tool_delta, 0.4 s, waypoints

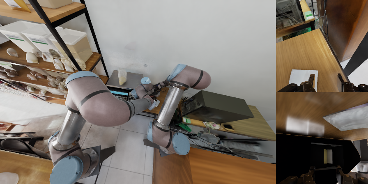R 190 774 513, -91 21 -37, 38 0 -93, 44. L 251 742 352, 47 85 -22, -53 7 -84, 45. Camera 876, 8 84 54, 100 -9 0

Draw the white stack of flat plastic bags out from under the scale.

done
